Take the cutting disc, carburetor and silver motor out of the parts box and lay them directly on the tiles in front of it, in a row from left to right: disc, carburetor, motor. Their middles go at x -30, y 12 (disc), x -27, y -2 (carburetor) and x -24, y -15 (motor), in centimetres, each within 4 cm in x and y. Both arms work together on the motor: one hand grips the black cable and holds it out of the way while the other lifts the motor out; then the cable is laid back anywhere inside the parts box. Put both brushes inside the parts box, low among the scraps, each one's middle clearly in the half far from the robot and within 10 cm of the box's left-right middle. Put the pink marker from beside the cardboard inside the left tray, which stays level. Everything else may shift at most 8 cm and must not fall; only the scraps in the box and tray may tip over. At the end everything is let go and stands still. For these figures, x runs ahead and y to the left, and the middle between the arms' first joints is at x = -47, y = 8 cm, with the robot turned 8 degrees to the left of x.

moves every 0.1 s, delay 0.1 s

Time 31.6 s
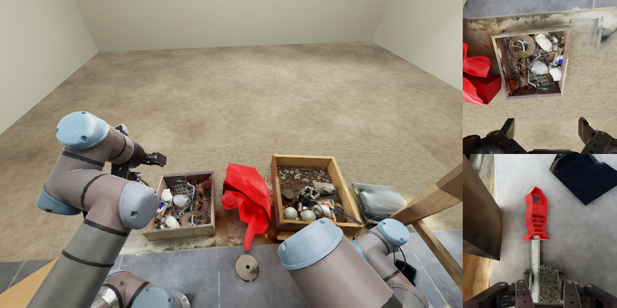C546 R632730311509600500505500400039 L430628361501588548400500501087

R494477500
R489460501
R475449503
R463443505
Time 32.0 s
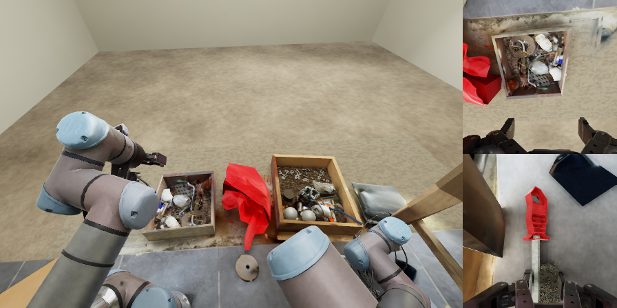C546 R630725311509600500505500400039 L430628361501588548400500501087

R453442507
R447442508
R443443508
R442443508
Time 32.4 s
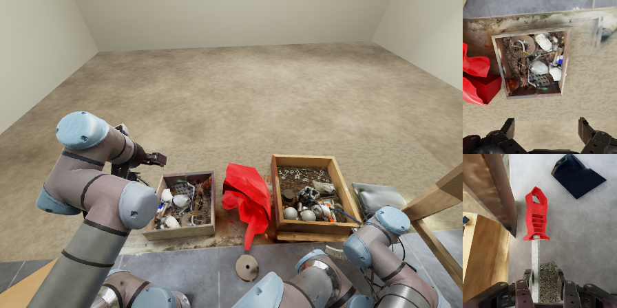C546 R621712313509600500505500400039 L430628361501588548400500501087

R441443508
R441443508
R455457506
R469470504
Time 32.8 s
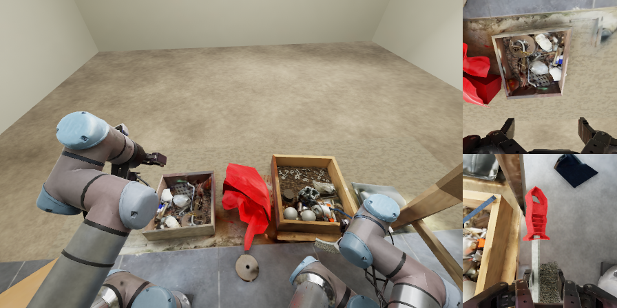C546 R605697316509600500505500400039 L430628361501588548400500501087

R482483502
R491491501
R496496500
R498498500
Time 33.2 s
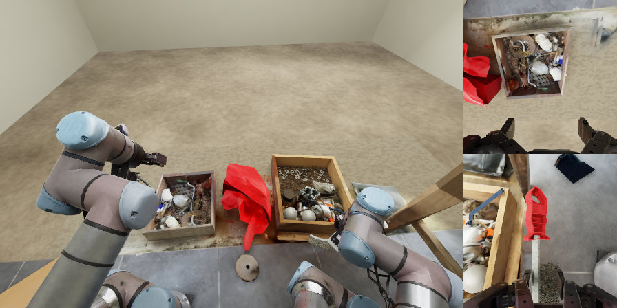C546 R601693316509600500505500400039 L430628361501588548400500501087

hold
hold
hold
hold
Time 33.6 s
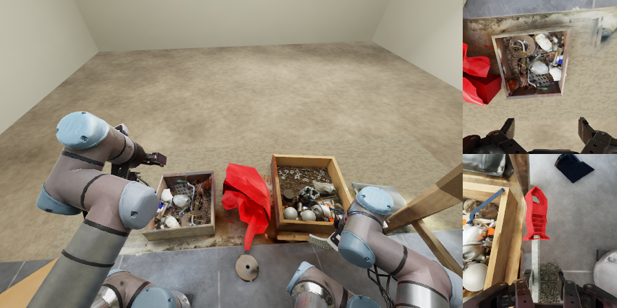C546 R600692316509600500505500400039 L430628361501588548400500501087

R502499503
R505494510
R510487523501500500490
R515480539
R520474557502501500490
R523472576503501500490
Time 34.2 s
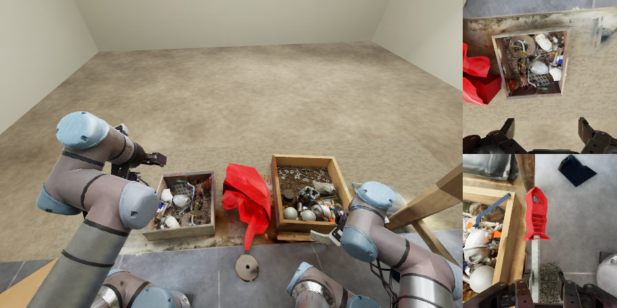C546 R603689321509600501505500400039 L430628361501588548400500501087

R525473595504502500490
R525479613504502500490
R523488629504502500490
R516495604503502500490
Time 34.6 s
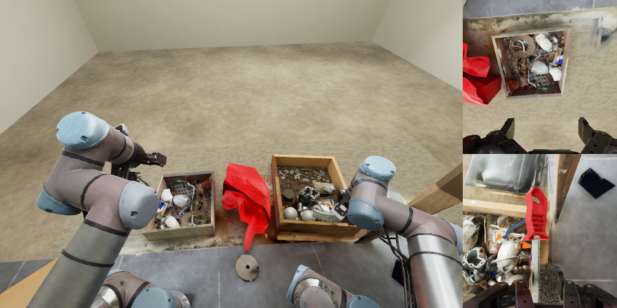C546 R609682341510599503504503400039 L430628361501588548400500501087

R511506613503502500490
R505518620504502500490
R499532634504502500490
R497529608503501500490
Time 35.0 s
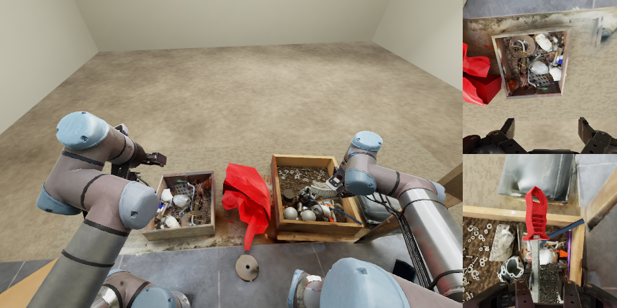C546 R613683369510599506502506400039 L430628361501588548400500501087

R490541611503501501490
R484550609503501501490
R478560611503501501490
R480550587503501501490
